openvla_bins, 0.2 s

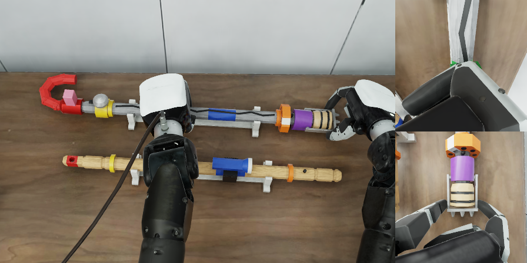R 258 -20 923, -37 38 85, 7 -90 43, 48, tips -8 122 182, -7 189 178, -16 123 109, -30 128 112, -51 130 118. L -20 -38 931, 33 31 89, 5 -95 31, 21, tips 45 141 167, 43 179 163, 39 129 100, 54 130 101, 76 130 103. Camera 844, 0 -46 -89

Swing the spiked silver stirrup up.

128 126 124 126 155 114 0 128 128 128 128 128 128 128 128 128 128 128 128 128 128 128 128 128 128 128 128 128 0 128 128 128 128 128 128 128 128 128 128 128 128 128 128 128
